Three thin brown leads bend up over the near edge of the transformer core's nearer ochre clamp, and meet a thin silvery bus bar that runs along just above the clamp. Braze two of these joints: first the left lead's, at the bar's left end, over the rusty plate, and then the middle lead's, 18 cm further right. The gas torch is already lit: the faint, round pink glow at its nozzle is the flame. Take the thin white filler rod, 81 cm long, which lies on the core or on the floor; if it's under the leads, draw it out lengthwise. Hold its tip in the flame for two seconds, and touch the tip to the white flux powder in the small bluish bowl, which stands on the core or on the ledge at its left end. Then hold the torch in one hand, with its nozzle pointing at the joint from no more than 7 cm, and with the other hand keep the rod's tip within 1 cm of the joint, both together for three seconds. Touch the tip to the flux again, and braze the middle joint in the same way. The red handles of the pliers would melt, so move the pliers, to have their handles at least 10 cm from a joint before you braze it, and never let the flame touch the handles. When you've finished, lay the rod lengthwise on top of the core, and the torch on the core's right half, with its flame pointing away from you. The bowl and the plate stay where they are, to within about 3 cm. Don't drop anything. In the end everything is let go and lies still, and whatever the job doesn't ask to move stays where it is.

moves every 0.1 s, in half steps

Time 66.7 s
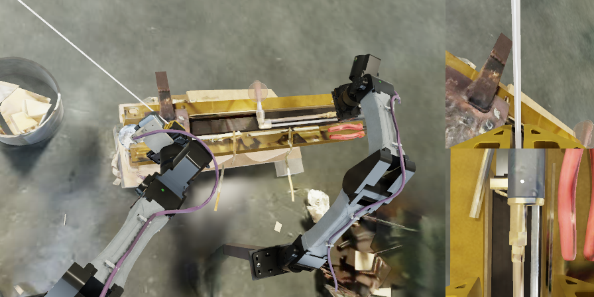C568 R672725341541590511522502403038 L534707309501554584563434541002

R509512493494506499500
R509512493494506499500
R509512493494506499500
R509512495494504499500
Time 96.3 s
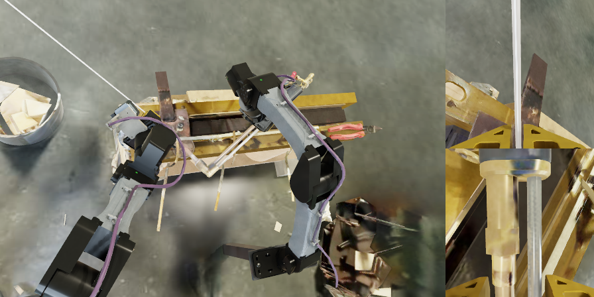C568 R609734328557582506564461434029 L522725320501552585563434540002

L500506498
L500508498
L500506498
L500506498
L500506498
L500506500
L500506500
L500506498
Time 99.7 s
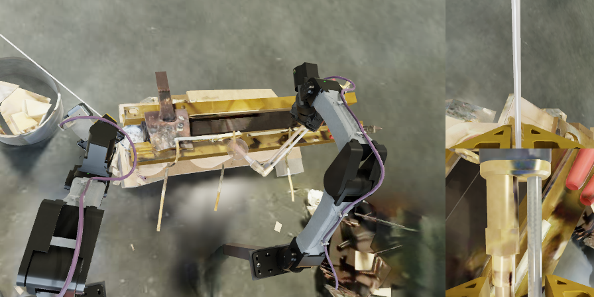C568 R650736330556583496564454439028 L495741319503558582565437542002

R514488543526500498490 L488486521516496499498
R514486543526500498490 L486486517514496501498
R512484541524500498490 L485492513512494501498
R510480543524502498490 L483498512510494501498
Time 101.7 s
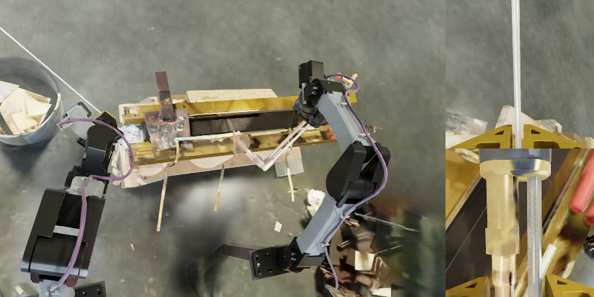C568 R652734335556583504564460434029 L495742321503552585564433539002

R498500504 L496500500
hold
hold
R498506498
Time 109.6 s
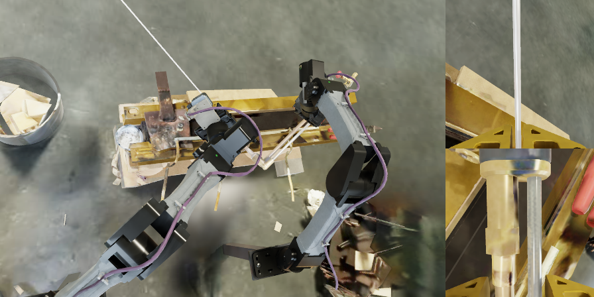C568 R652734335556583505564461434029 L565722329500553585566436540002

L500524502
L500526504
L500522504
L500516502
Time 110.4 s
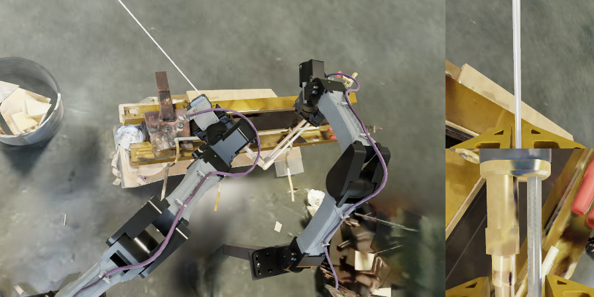C568 R652734335556583505564461434029 L565725329500553585566436540002

L498510502
L498506502
hold
hold
hold
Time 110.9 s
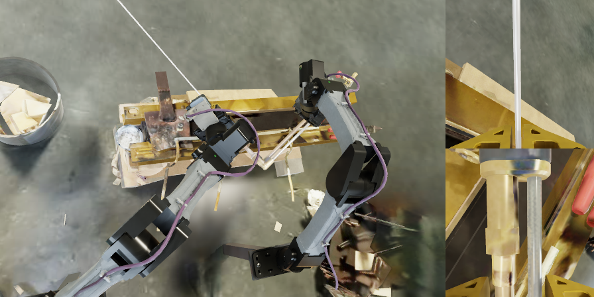C568 R652734335556583505564461434029 L565726329500553585565436540002

hold
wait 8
L500498502
L500496504
L499498506
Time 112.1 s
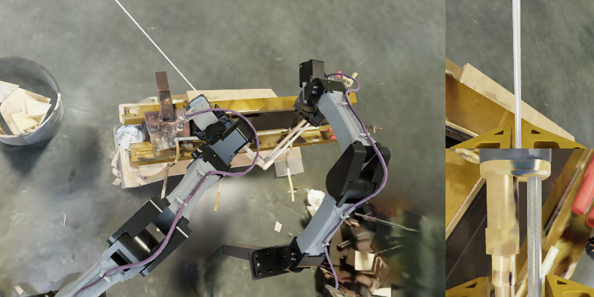C568 R652734335556583505564461434029 L565726330500553585565435540002

L499498506
L501498506
L503498506
L506496505
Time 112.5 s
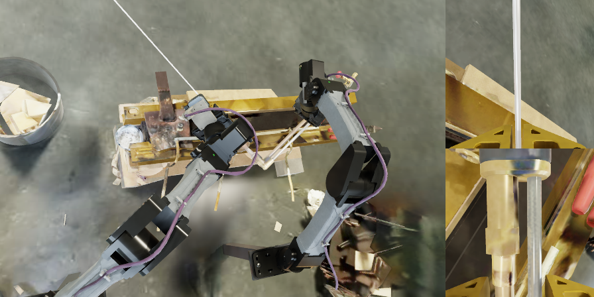C568 R652734335556583505564461434029 L564727330500553585565436541002

L506496505
L504496504
L504496504
L504496504
L504496504
L504496502
L504496502
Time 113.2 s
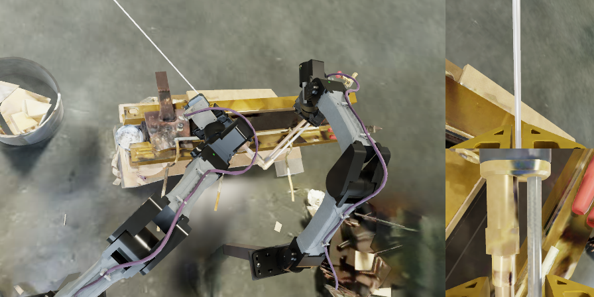C568 R652734335556583505564461434029 L564727331500553585564435541002

L502496500
L502496500
L500496500
L500496500
L502496500
L500496500
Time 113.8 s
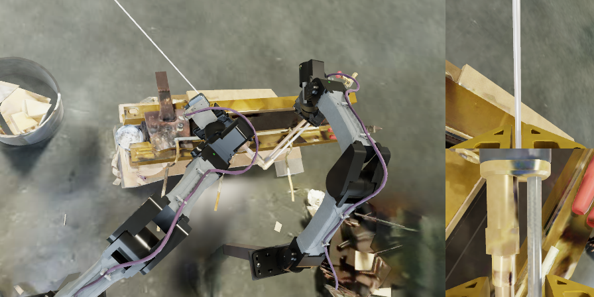C568 R652734335556583505564461434029 L565727331500553585564435540002

hold
hold
hold
hold
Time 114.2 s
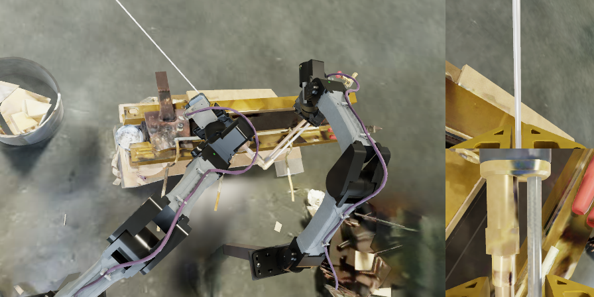C568 R652734335556583505564461434029 L565727331500553585565435540002

hold
hold
hold
hold
hold
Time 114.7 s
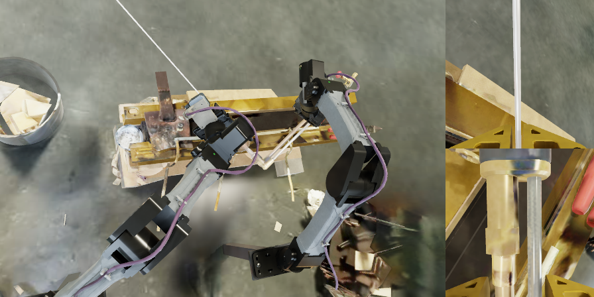C568 R652734335556583505564461434029 L565727331500553585565435540002

hold
hold
hold
hold
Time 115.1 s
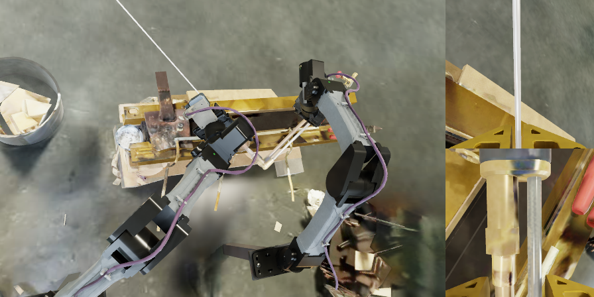C568 R652734335556583505564461434029 L565727331500553585565435540002

hold
hold
hold
hold
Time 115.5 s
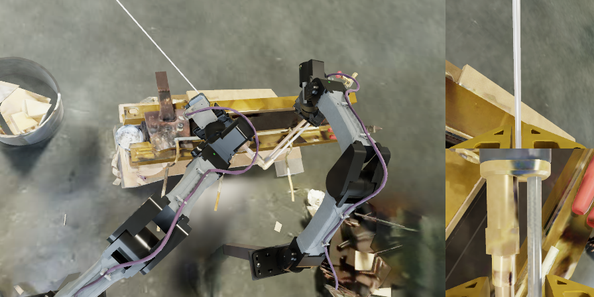C568 R652734335556583505564461434029 L565727331500553585565435540002

hold
hold
hold
hold
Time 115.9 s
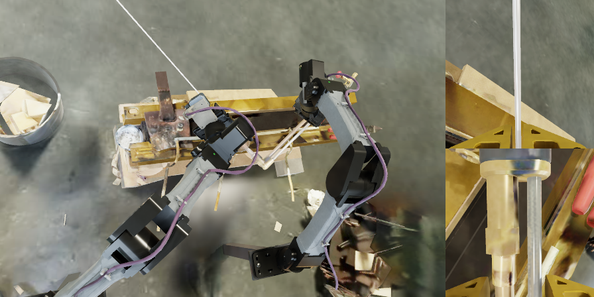C568 R652734335556583505564461434029 L565727331500553585565436540002

hold
hold
hold
hold
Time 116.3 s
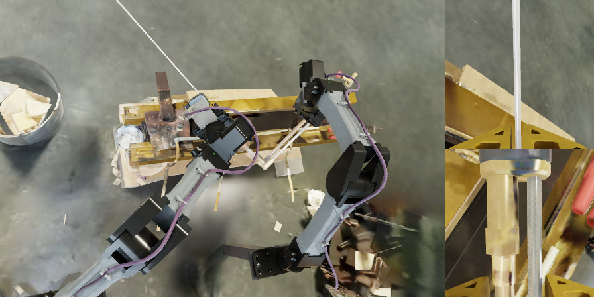C568 R652734335556583505564461434029 L565727331500553585565436540002

hold
hold
hold
hold
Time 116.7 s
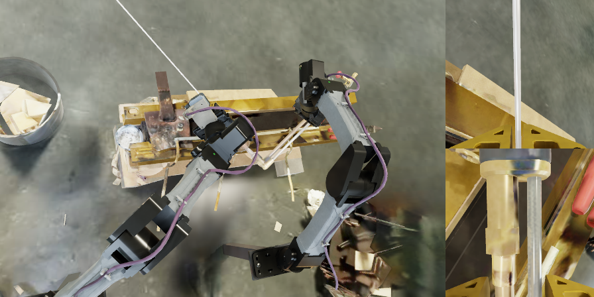C568 R652734335556583505564461434029 L565727331500553585565436540002

hold
hold
hold
hold
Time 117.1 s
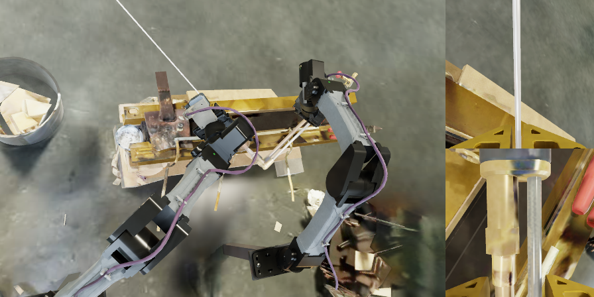C568 R652734335556583505564461434029 L565727331500553585565436540002

hold
hold
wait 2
R500476500 L500476498
R500452500 L500452498
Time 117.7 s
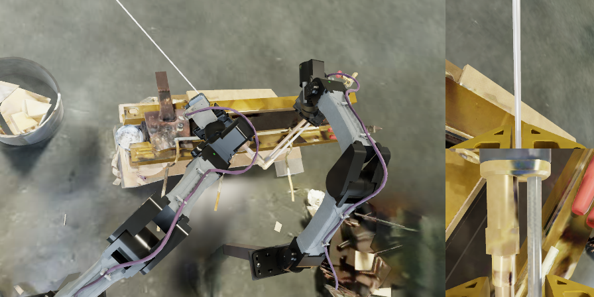C568 R652733336556583505564461434029 L565727331500554584565436541002

R502438500502502500490 L502428500
R506432499504506500490 L502406500
R515442493506512505490 L486410499498512502498
R523450490509520507490 L468424495493526507498
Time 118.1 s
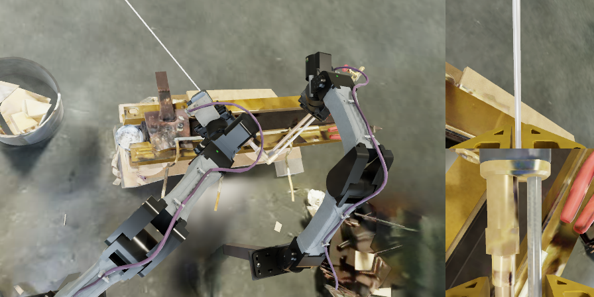C568 R652727338556583506564462433029 L564722330500556583567438542002

R529462493513528509490 L453446490487536515498
R531470495517532512490 L445476485482542522498
R528476501519534514490 L452496479480546524498
R526484504519534514490 L460502474477550526498
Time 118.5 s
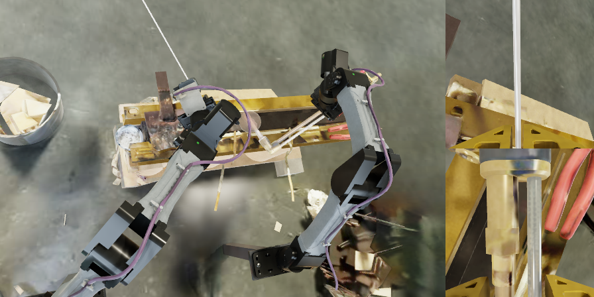C568 R658723338553584504555469422028 L554716331507562578577447535002

R524490506519534516490 L464498473478552524498
R522498506519532516490 L464490473478554522498
R522506506516532518490 L460486472480554522498
R520508506516532518490 L461488470480552522498
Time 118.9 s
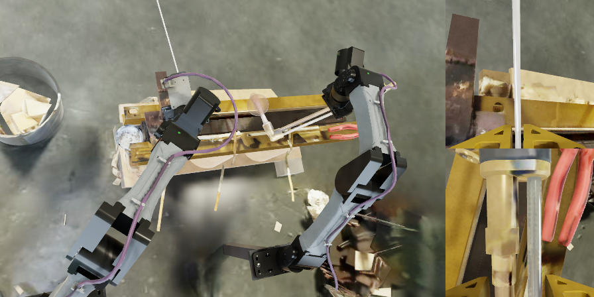C568 R665720339549587504541481411028 L544718329516574566590462521002

R521506510518534520490 L463492470480552522498
R521504512520534518490 L465492471480554522498
R519500514520534518490 L470484475484554523498
R519500514520532518490 L473474483488554521498
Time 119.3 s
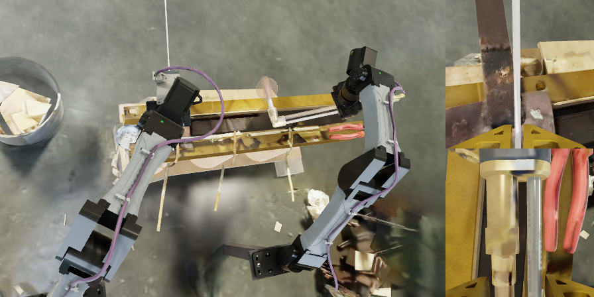C568 R670720340545589504526491404028 L535721325519583552597476504002

R507502511515522515490 L479476488492554519498
R495506508509514513490 L479488488492554521498
R487508507505506511490 L481500486492554523498
R483508508503502510490 L483510488494554524498
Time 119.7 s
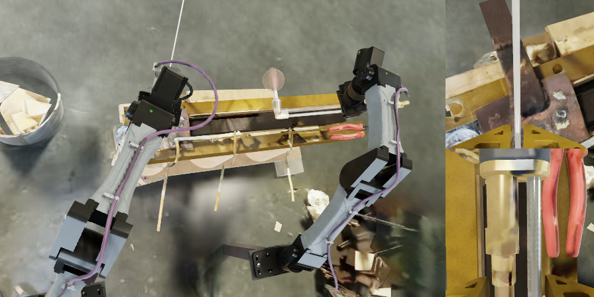C568 R673719340544590503519495402028 L530718325520587546598486484002

R483506510505500511490 L487522493494554524498
R483504508505500509490 L488534495496554526498
R485504509503500506490 L490540499496554526498
R491502507 L490542499498554526498
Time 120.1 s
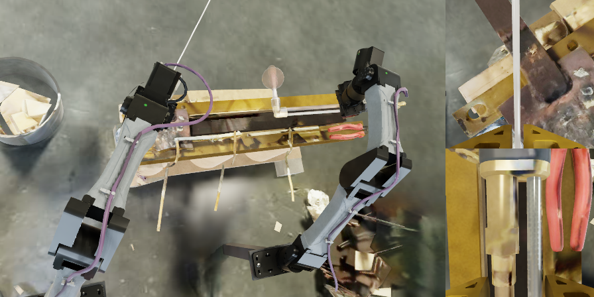C568 R671720341540591504518496402028 L525720325518590540591500458002

R496500504 L492538501500554524498
L492536503500554524498
L491536505500554524498
L491538505500554524498
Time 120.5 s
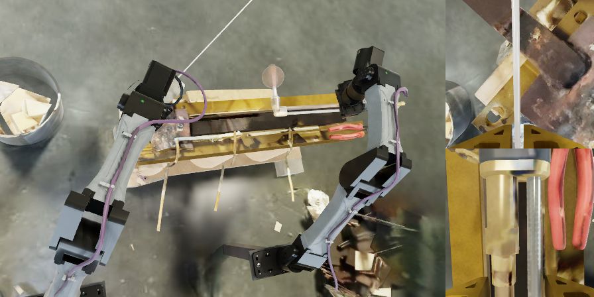C568 R671720341540592504518497402028 L523724325516592537577512437002

L487538505502552526498
L487536505502552526498
L485538507501552528498
L483540506501550528498
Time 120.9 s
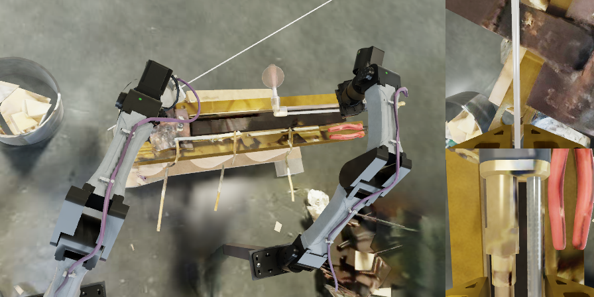C568 R671720341540592504518497402028 L521727326515593535559520422002

L487534505500536522498
L487530505500532520498
L487530505500530518498
L487534505498530518498
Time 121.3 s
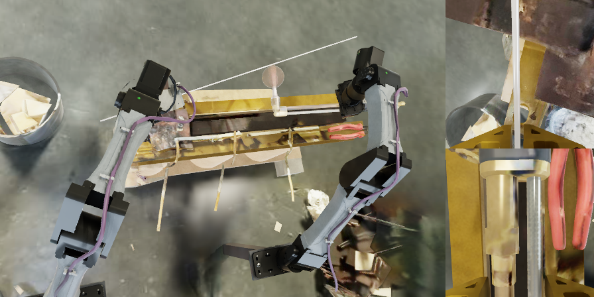C568 R671720341540592504518497402028 L519729326512593534540527412002

L486536505498530518498
L486538505498530520498
L487536505498530520498
L492534503499524516498
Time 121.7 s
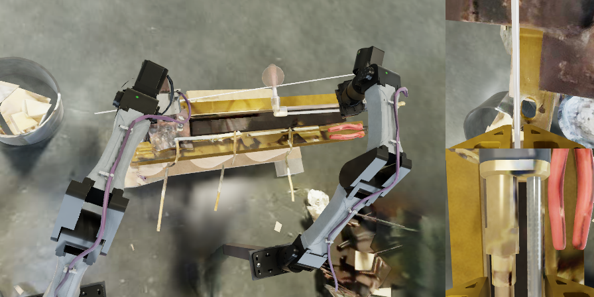C568 R671720341540592504518497402028 L517731327509594533524531408002

L494530503499516510498
L498526504497508506498
L498524502
L500524502
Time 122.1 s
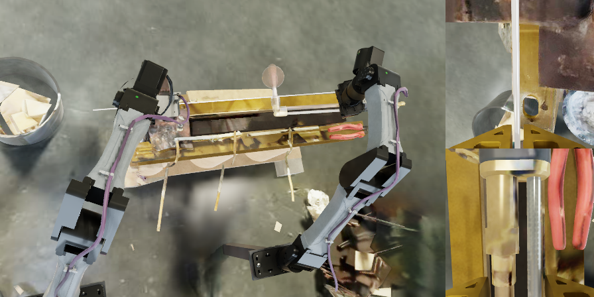C568 R671720341540592504518497402028 L516731327508594533518531407002

L500524502
L500522502
L500512504
L502502504
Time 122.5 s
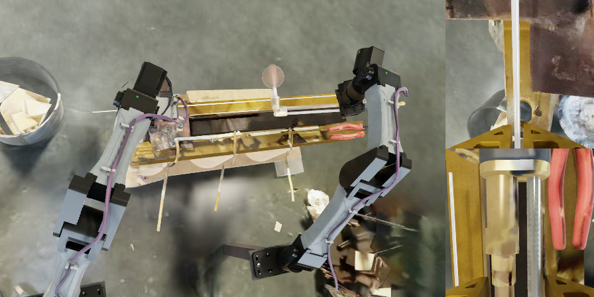C568 R671720341540592504518497402028 L516735327507595531518529406002

L501496506
L501494506
L502496504
L502496504
L502496502
L502496502
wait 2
R502526500 L500508500
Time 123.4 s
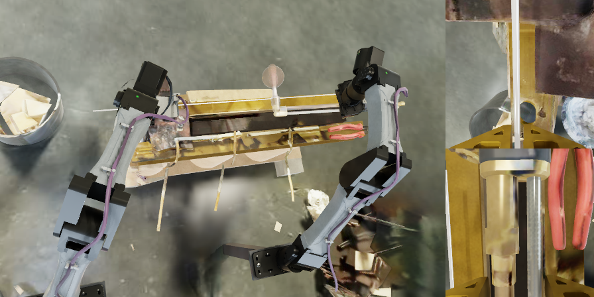C568 R671720341540592504518497402028 L516735327507594532518530406002

R502550500 L500520500500500504498
R500572500 L500530500
R502574502 L498540496497502506498
R503550510 L501534492
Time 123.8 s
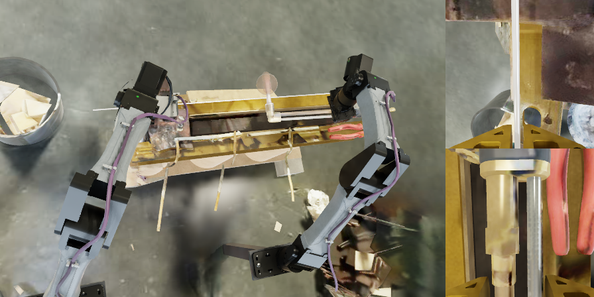C568 R671730339539592501518494402028 L516736329506594533518532407002

R505542514508500499490 L501530490
R505542514508500499490 L501530488
R503548510 L499534484496502504498
R502540504 L500536482494502503498
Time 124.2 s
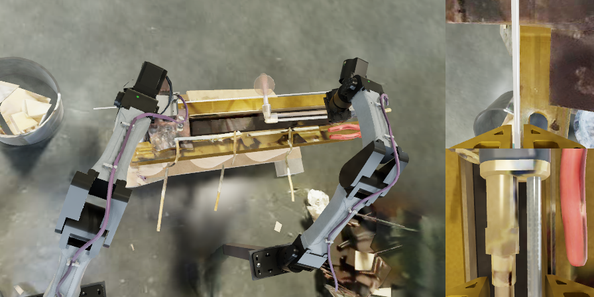C568 R671735340540592504518497402028 L516737330506594535518533407002

R502538504 L500532480492502503498
R501538506 L500528480492502503498
R502540502 L502524480494502501498
R502538500 L500522482494502501498
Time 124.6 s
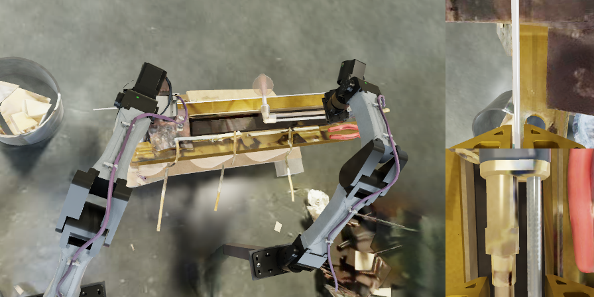C568 R671738341540591505518498402028 L516739330506594534518533407002

R500538500 L500522482494502501498
R500538500 L500518482494502501498
R500540500 L501512488
R500536500 L501506494
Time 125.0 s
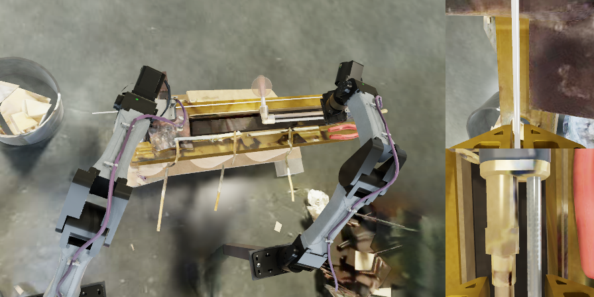C568 R671740341540591506518498402028 L516741328505595532518531407002

R500532498
R500526498
R500522498
R500522498
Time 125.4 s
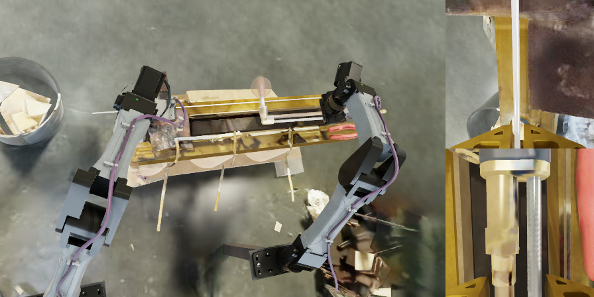C568 R671741341540591506518498402028 L515741328505595532518531406002

R500522498
R500520498
R500516498
R500506498
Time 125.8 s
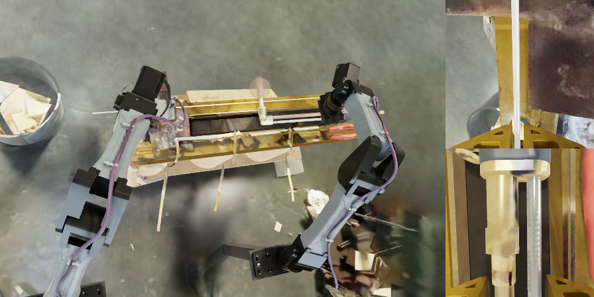C568 R671743341540592505518498402028 L515741328505595532518531406002

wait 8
L500500498
L500500496500502502498
L500500496
L501500494500504500498
L501500494
L501500494
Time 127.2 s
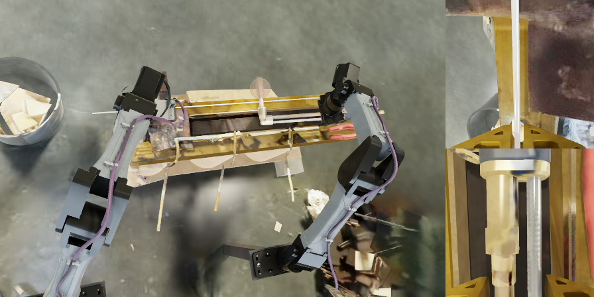C568 R671743341540591505518498402028 L516742328505594532518531407002

L501496494
L501496494
L499496494
L499496494
L499496494
L501496494
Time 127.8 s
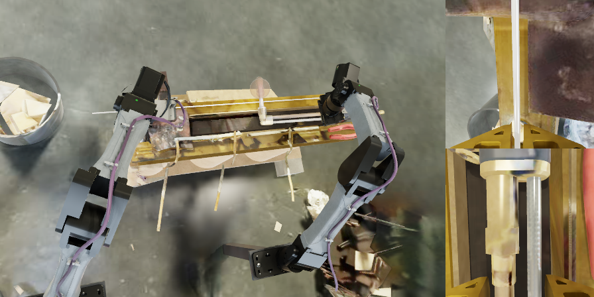C568 R671743341540591505518498402028 L516742328505594533517531407002

L501496494
L501496494
L500496496
L500496496
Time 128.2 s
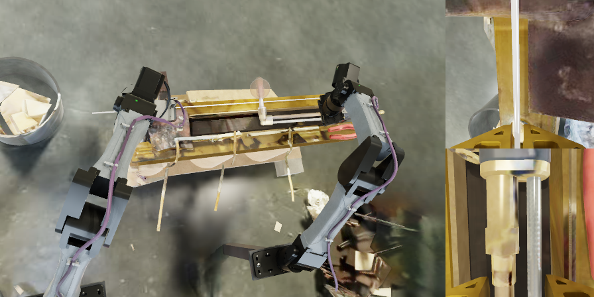C568 R671743341540591505518498402028 L516742328505594533517532407002

L500496496
L500496496
R498502498500500500514 L500496496498502502520
R498502498498500500512 L500496496498502502520
R498502498498500500511 L500496498498498500514
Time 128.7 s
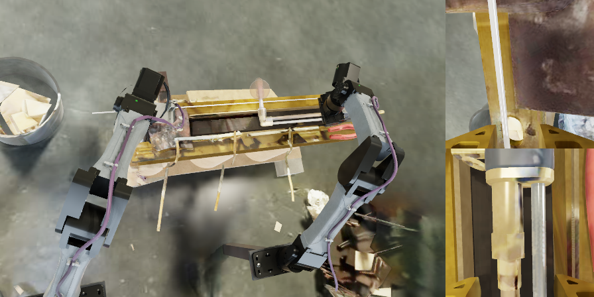C568 R672743341542591506518498402040 L515742326505595530512530405021

R497504494 L503492506502492496500
R495506493 L505490513505492494500
R495504493 L505490513507492495500
R494476495 L504464502507492495500
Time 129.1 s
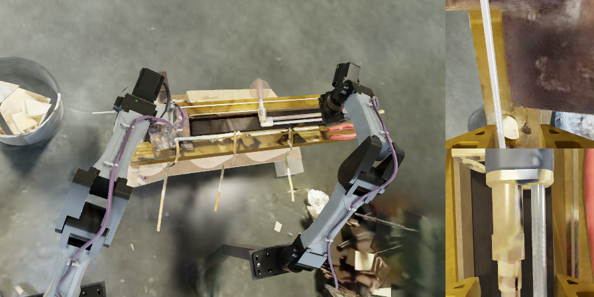C568 R672743341542591506518498402040 L515743326504595530512529405021

R497446494 L501440492504494496500
R497412486 L496406476504496496500
R497386472 L492386461
R496364459 L487376449
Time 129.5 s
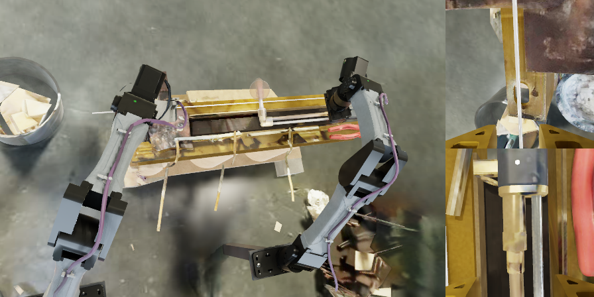C568 R672732342542590507518499402040 L514728324506594534514533407021

R496350453 L483382440
R496392457496498504500 L489430451494498501500
R496444459491498505500 L493472467492498501500
R495488463487498507500 L498502484492498501500
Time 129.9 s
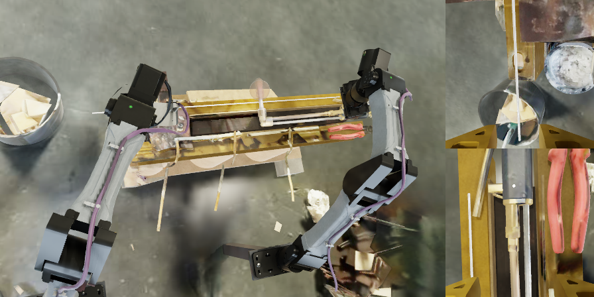C568 R672715340543590510518502402040 L512715317505594533514532407021

R496504474487498507500 L501506492494496499500
R498504480491498505500 L502506498
R498502484493498505500 L504504500
R497502488495498506500 L504502502
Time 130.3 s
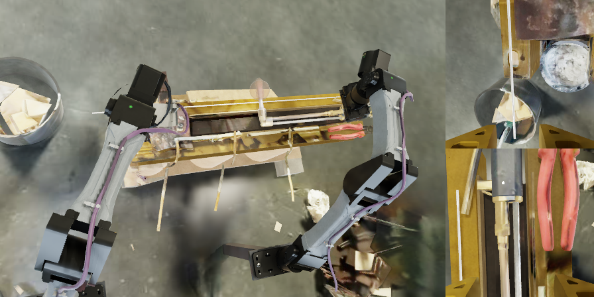C568 R672716338542591507518499402040 L512716316505594532516531406021

R497502492 L504502504
R496500496 L504502504
L504502504
L504504504
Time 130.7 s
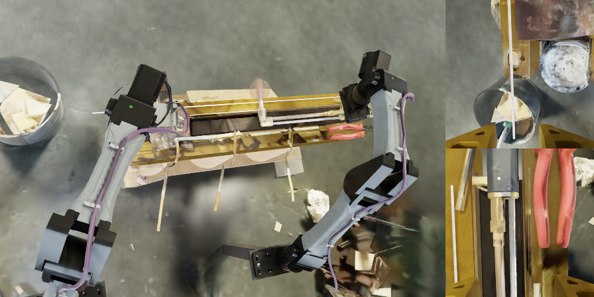C568 R672716337540591506519498402040 L512716316505594532516531406021

L504504504
L502504502
L500506502
L500510500
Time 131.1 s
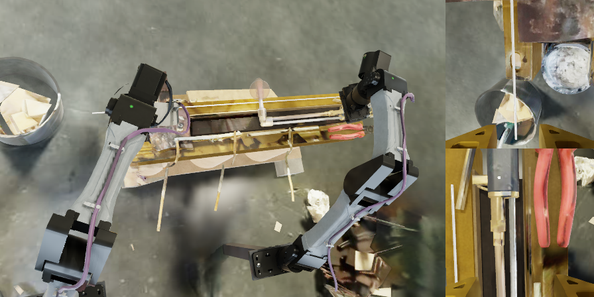C568 R672716337540592506519498402040 L513715317506594533516532407021

L500508500
L500506500
hold
hold
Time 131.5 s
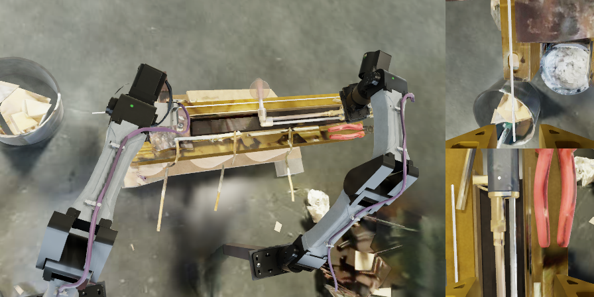C568 R672716337540591506519498402040 L513716317505595532516531406021

hold
hold
hold
hold
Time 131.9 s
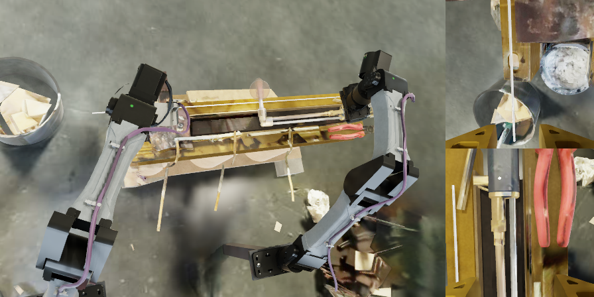C568 R672716337540591506519498402040 L513716317505595532516531406021

hold
hold
hold
hold
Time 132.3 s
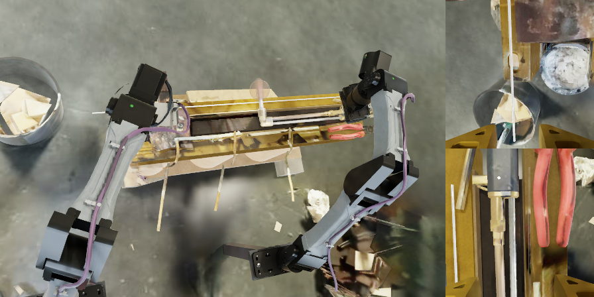C568 R672716337540592506519498402040 L513716317505595532516531406021

hold
hold
hold
hold
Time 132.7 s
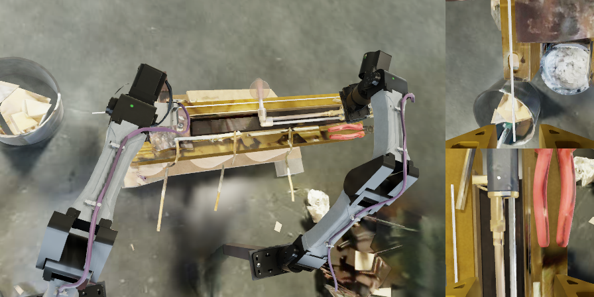C568 R672716337540592506519498402040 L513716317505595532516531406021

done
